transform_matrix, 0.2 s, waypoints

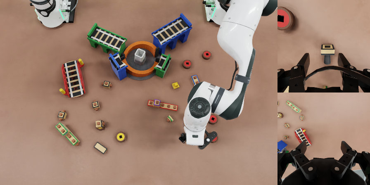R 546 -591 517, 1 -2 -100, -14 -99 2, 88. L 734 254 67, 14 11 -98, 63 -77 0, 56. Camera 859 22 1059, -33 -1 -94, 0 100 -1
right matrix: 0.990 -0.140 0.013 0.546 -0.140 -0.990 -0.024 -0.591 0.016 0.022 -1.000 0.517; gripper: 0.088
left matrix: 0.760 0.635 0.143 0.734 0.624 -0.773 0.114 0.254 0.182 0.003 -0.983 0.067; gripper: 0.056

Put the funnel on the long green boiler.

left matrix: 0.754 0.635 0.168 0.742 0.620 -0.772 0.136 0.255 0.217 0.002 -0.976 0.071
